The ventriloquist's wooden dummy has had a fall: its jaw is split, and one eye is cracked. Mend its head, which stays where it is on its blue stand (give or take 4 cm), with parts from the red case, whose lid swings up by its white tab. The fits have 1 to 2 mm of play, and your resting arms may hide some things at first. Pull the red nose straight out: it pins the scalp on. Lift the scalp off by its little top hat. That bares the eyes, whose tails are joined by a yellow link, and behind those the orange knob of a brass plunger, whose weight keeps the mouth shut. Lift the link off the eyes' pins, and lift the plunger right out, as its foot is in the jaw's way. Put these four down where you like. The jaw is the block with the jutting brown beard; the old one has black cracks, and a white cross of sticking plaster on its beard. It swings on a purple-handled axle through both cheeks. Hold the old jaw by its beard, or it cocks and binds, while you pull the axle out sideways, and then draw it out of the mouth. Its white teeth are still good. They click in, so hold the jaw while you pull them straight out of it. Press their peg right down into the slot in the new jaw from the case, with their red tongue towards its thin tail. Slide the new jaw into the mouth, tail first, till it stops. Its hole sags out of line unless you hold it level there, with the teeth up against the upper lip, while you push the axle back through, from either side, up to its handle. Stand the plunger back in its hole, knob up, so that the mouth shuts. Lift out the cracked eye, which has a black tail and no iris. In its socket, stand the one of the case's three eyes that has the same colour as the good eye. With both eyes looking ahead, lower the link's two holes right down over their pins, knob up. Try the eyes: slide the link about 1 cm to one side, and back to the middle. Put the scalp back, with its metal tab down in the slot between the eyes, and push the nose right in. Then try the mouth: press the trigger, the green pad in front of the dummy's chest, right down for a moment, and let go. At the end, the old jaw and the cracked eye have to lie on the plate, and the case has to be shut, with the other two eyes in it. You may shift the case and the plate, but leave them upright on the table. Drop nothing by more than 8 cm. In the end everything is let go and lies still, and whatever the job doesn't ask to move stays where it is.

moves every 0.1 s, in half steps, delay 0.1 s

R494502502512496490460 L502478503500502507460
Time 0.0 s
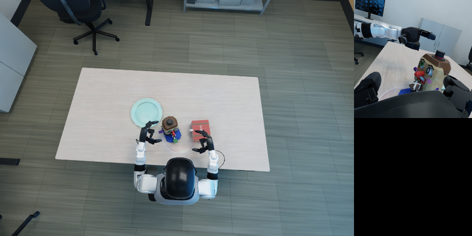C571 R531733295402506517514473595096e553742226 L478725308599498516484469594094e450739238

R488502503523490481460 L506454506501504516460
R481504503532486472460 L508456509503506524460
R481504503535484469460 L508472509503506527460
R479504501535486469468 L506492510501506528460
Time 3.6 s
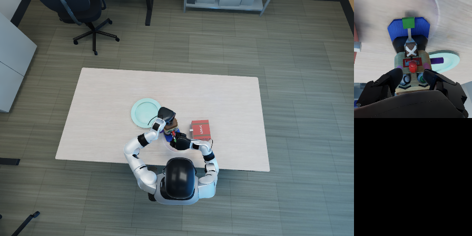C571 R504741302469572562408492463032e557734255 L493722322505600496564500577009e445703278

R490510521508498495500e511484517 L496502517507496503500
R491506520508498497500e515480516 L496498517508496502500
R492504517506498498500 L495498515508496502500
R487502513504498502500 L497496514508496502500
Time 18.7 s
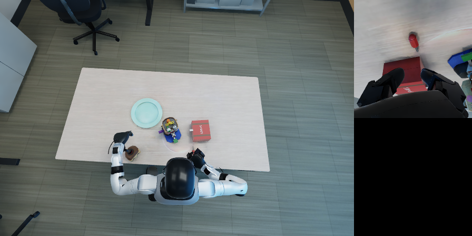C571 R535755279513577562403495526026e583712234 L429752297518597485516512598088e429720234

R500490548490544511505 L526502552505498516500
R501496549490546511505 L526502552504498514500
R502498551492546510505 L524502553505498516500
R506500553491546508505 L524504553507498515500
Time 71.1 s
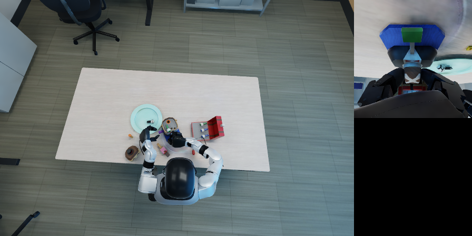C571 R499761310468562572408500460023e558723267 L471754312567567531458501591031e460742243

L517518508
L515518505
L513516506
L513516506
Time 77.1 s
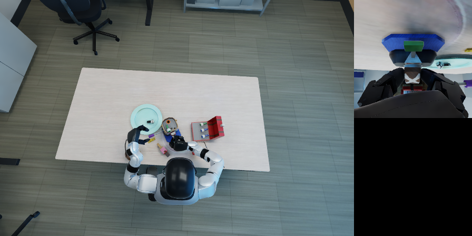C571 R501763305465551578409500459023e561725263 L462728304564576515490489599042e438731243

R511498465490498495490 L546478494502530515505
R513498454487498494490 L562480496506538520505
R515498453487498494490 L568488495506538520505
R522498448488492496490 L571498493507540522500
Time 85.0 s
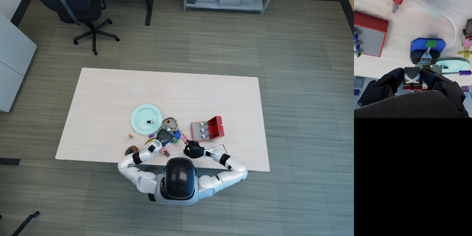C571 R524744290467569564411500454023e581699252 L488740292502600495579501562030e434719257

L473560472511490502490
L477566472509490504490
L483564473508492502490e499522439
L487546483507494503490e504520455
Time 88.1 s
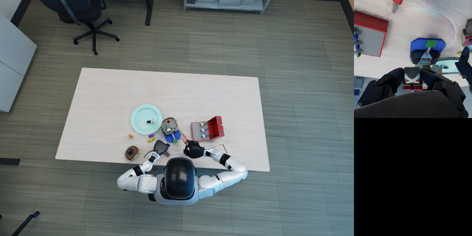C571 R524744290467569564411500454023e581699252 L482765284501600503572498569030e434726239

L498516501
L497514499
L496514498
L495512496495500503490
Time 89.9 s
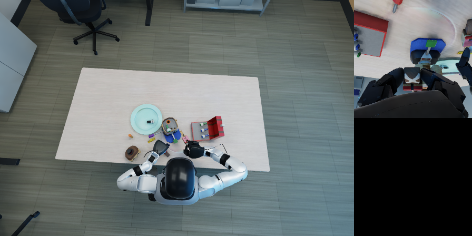C571 R524744290467569564411500454023e581699252 L482764284501600502572498569030e433726239

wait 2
L501504497
L501508494
L501512497
L502514499
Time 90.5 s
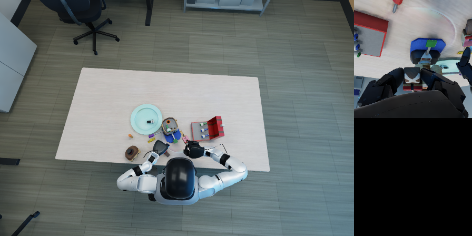C571 R524744290467569564411500454023e581699252 L482765284501600501572498570030e433726239

L500516500
L502516499
L501514497
L498512497
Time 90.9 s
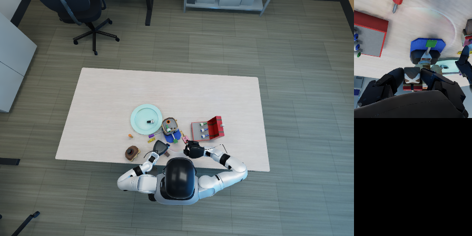C571 R524744290467569564411500454023e581699252 L483766284502600503572496569030e434727239

L496510498
L496510498496500505490
L496510498496500505490
L496508498
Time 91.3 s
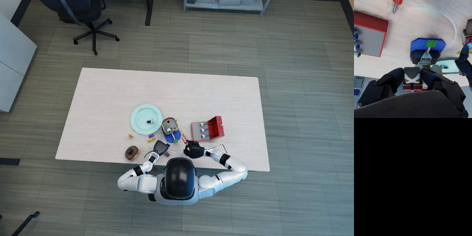C571 R524744290467569564411500454023e581699252 L483766284502600502572497569030e434727239

L496508498
L496506498
L496506498
L496492498
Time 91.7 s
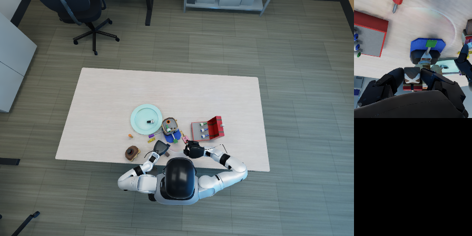C571 R524744290467569564411500454023e581699252 L483766284502600503572497569030e434727239

L496480498
L496480498
L501484502
L505490504
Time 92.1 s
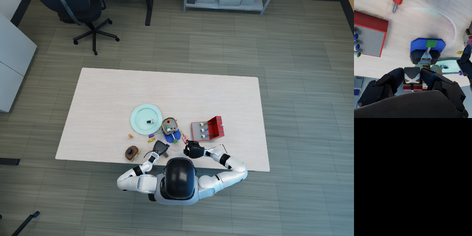C571 R524744290467569564411500454023e581699252 L482765283499600500572501570030e433726239

L505492504
L505492504
L505492504
L504492502
L504494502
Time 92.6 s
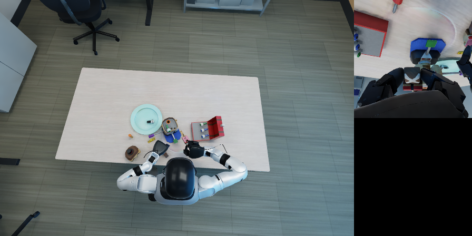C571 R524744290467569564411500454023e581699252 L482765284499600501572500570030e433726239

L503496501
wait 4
L499504506
L498506511
L496506512
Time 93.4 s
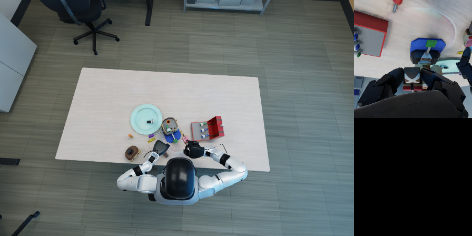C571 R524744290467569564411500454023e581699252 L482764285500600502572499569030e433726239

L496510505
L497514502
L498516501
L499518498
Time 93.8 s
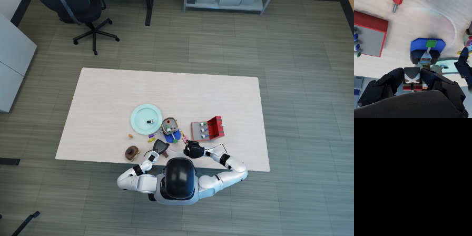C571 R524744290467569564411500454023e581699252 L482765286501600502572498569030e433726240

L498514497
L497514495
L496514493
L496514493
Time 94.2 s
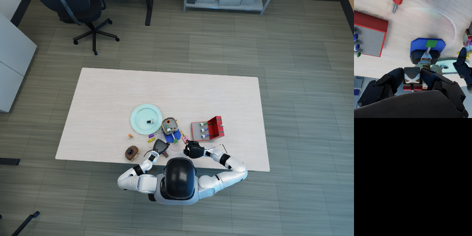C571 R524744290467569564411500454023e581699252 L482765286502600504572496569030e434727240

L495514492
L493514493
L493514493496500505490
L493514493496500505490
L493502493496500505490
L492490491495500503490
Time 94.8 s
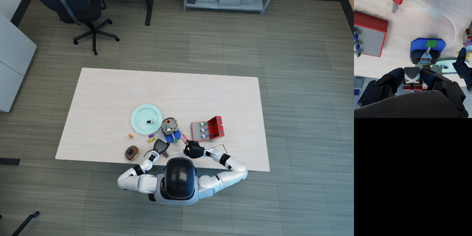C571 R524744290467569564411500454023e581699252 L482765286502600504572496569030e434726240

L495490492
L501492497
hold
hold
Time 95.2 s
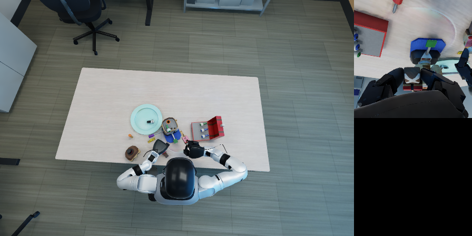C571 R524744290467569564411500454023e581699252 L482764285501600502573498569030e433725240

hold
L497502492498506501490
L494502487498510501490
L494502483498514501490
L497502488500510500490
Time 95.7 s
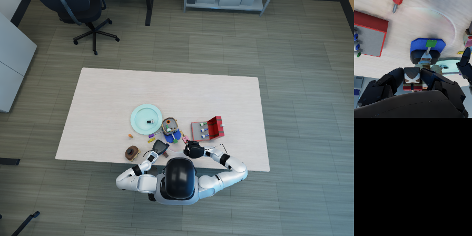C571 R524744290467569564411500454023e581699252 L481764284500600501575499566030e432724240

L500502493
L501504497
L499508498
L498512497
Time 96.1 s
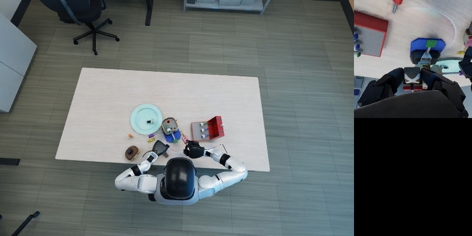C571 R524744290467569564411500454023e581699252 L481764283501600502577498564030e431724239

L496514498
L498514497
L498512497
L499508498
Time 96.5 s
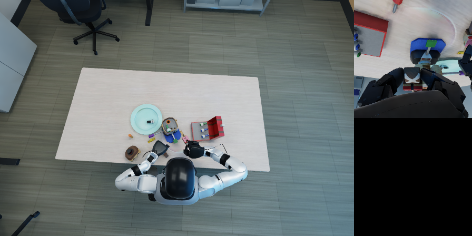C571 R524744290467569564411500454023e581699252 L481766283501600502577498564030e432724239

L496506498
L496506498
L498506497
L496506498
L498504497
L499504498
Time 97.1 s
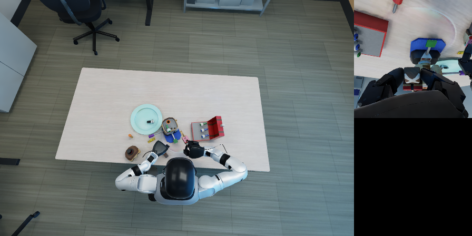C571 R524744290467569564411500454023e581699252 L481766283501600502577498564030e432724239

L499504498
L497504499
L497502499
hold
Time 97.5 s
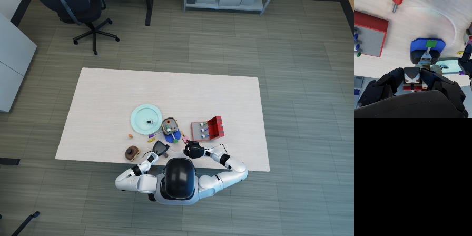C571 R524744290467569564411500454023e581699252 L481766283501600503577498563030e432724239

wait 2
L499506498
L499508498
L499512498
L499514498
L500508500
L506500501
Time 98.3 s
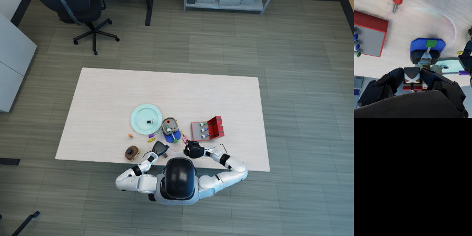C571 R524744290467569564411500454023e581699252 L480768283499600501577500564030e432725239

L504500500
L504500500
L504500500
L504500500
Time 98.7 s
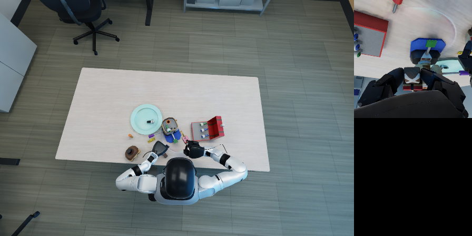C571 R524744290467569564411500454023e581699252 L480769283499600501577500564030e432725239

L506500498
L506500498
L502502496
L498506494
L496508493
L494510490
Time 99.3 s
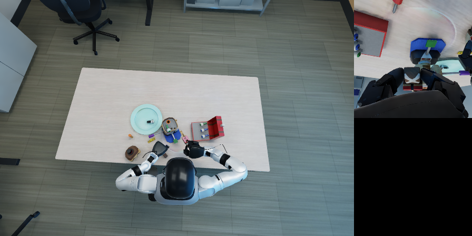C571 R524744290467569564411500454023e581699252 L480769283501600503577498564030e432725239

L495510492
L496508493
L497506495
L496508493
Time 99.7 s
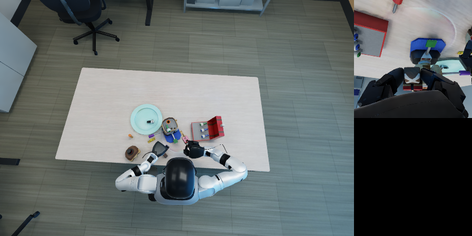C571 R524744290467569564411500454023e581699252 L480769283502600504577496563030e432724238

L496508493
L496506493
L496506493
L497506495
L497508495
L496508493
L498502497498500501526
L499496503500500500526
L498474501498500501522
L505444504502500496514
L507404515504502495510
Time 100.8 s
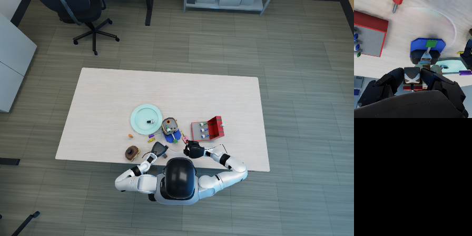C571 R524744290467569564411500454023e581699252 L479767282498600501577501564041e430722239

L508380523503504493507
L505364537503506493506
L506360543502508492506
L525366550499510491505
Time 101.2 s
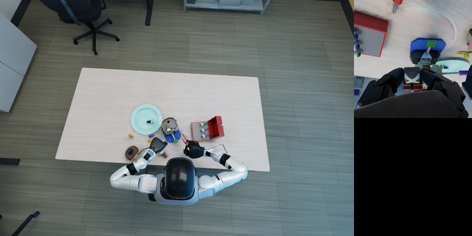C571 R524744290467569564411500454023e581699252 L477747288497600501578502563044e428715246

L546372549498512489505
L567412538496510490505e542520592
L571454526493508493505e556530588
L575482521493506497505
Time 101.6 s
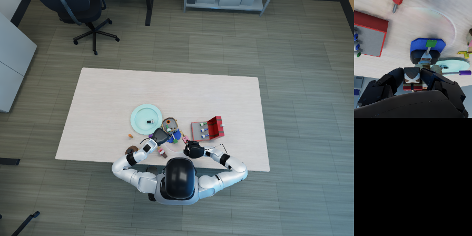C571 R524744290467569564411500454023e581699252 L488730294503600497583499555044e432713259

L550490518498502501505
L554494518500502500505
L564496519499502498500
L583492523501506497500
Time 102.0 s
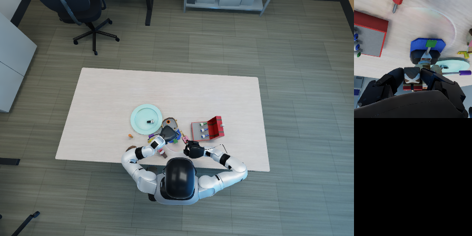C571 R524744290467569564411500454023e581699252 L499730296503600494585501552044e441716269

L558494520
L558498520503502498500
L566498522502504496500
L578498522504504495500
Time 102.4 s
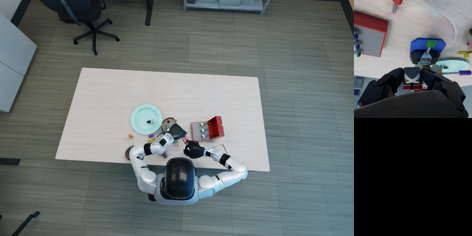C571 R524744290467569564411500454023e581699252 L511731298502600490587503549044e451717276

L551496520505502497500
L527510516505500497500
L515520512507500496500
L517524508508502495500
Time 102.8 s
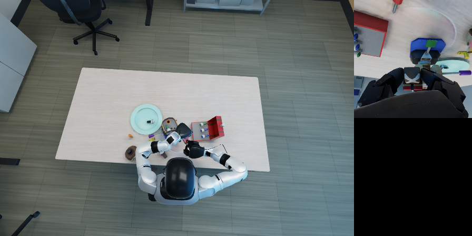C571 R524744290467569564411500454023e581699252 L516735299502599489587504549044e457719278

L514510508508502495500
L513504509508502495500
L510504508508502495500
L509506506507500496500
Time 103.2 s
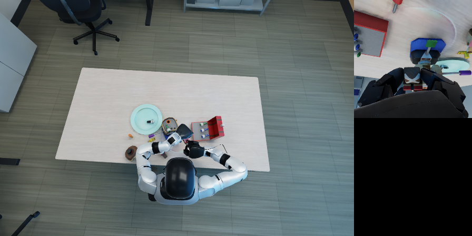C571 R524744290467569564411500454023e581699252 L517739300502599489587504549044e457720277

L508504505507500496500
L508504505507500496500
L508504505507502496500
L508506505507502496500
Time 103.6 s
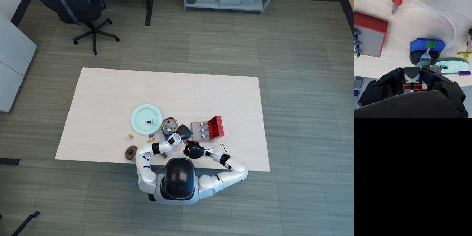C571 R524744290467569564411500454023e581699252 L517742299502599490587503549045e457722276

L509498506507502496500
L509492506507502496500
L508488505505502497500
L508488505505500497500
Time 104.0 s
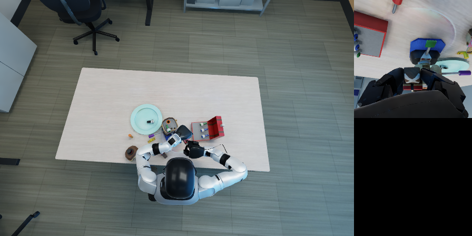C571 R524744290467569564411500454023e581699252 L517743299502600490587503549045e457723275

L508488505505500497500
L508488505505502497500
L508488505505502497500
L506488506505502497500
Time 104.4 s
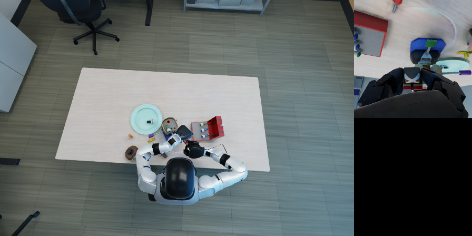C571 R524744290467569564411500454023e581699252 L518743299502600491588503548045e457723275

L505492504
L502494503
hold
hold
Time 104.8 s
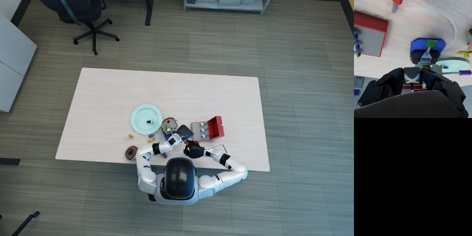C571 R524744290467569564411500454023e581699252 L518742300503600492588501548045e458722276

hold
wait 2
L500500500500500500460
L500500500499500498460
L500500500499500498464
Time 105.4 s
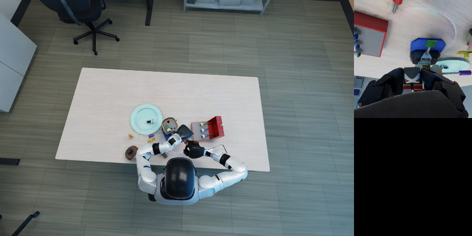C571 R523744290466569564411500454023e581699252 L518742300503600493588501548033e458722276

L500500500500500500472
L499500498500498500472
L499502498500498500472
hold
hold
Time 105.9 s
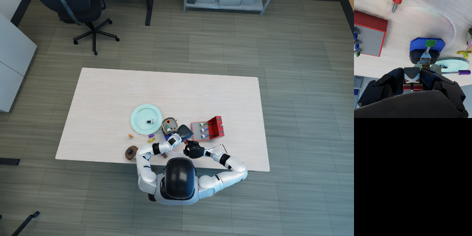C571 R523744290466569564411500454023e581699252 L518742300503600493588500548033e458722276

R501502502500502500525
R501502502500502500525
R506488475500502500520
R510470449500498500513
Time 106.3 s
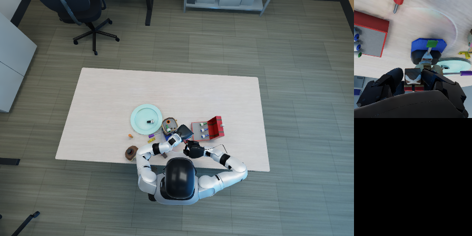C571 R524744290468570565410501456031e581698250 L518742300504600493587500549033e457722276

R516480440499496503509
R518500446499494503507
R515522467498496504506 L500470500
R513528483501496502506 L498440501
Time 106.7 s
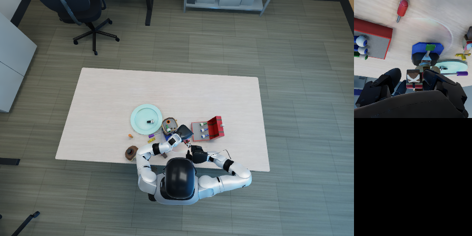C571 R529743282468570564410501456035e583695245 L518741300503600493587501549033e458721276

R509534492499496503506 L497416502
R508526495501498502505 L497438502
R496524493501496502505 L471456511497490499490
R484526489501494502505 L446466520497482499490
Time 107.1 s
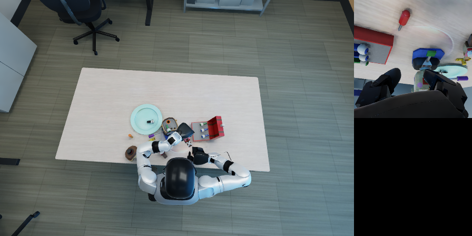C571 R530747281467569565411500455036e583698245 L517731300502600493587501549033e457717279

R477530486501494502505 L436462526502480499490
R476528485501494502505 L433472526502478499490
R471522485504494502505 L430486528502478499490
R469520484504494502505 L422494531502476499490
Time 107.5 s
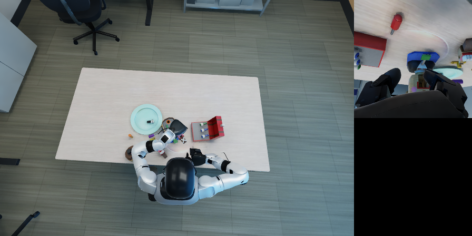C571 R525752280464567564413499451036e582702248 L505727305502600495580502560033e450715277

R478514488501496502505 L447494522502484499490
R477512486501496502505 L447490522503484498490
R474514486501494502505 L441492526503482498490
R465518482501492502505 L422494533503476501490
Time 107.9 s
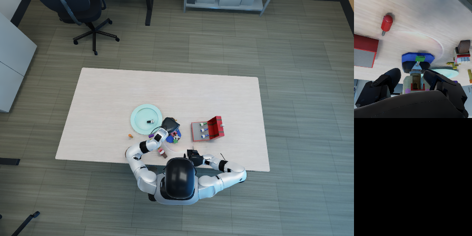C571 R521754278462566565414499450036e581706250 L494727309502600496573501569033e444714273

R477514486500494500505 L447492524502484499490
R476514485500496500505 L443492527502482499490
R473514484501494502505 L436494529503480498490
R464516480502492503505 L418494535503474501490
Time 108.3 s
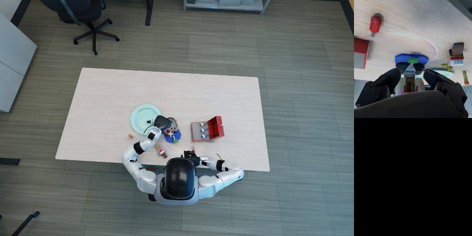C571 R516756277460565565415500448036e579710251 L484727313501600498565501576033e438713269

R477512486501494502505 L443494527503482501490
R476512485501496502505 L442494528504482500490
R473514484501494502505 L433498529504480500490
R464516480500492504505 L414498533504474500490
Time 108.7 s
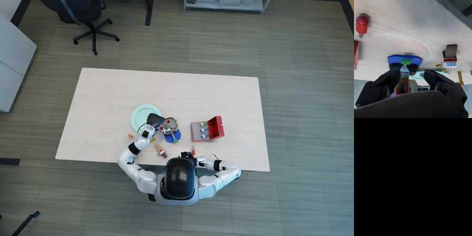C571 R511758275458564565416500446036e577714253 L473727317500600499557500582033e434711266

R476512485501494502505 L441494526503480498490
R476514485501494502505 L441502526503480498490
R472514482501494502505 L435514527503478501490
R465516479501492502505e475522521 L419522533503474501490
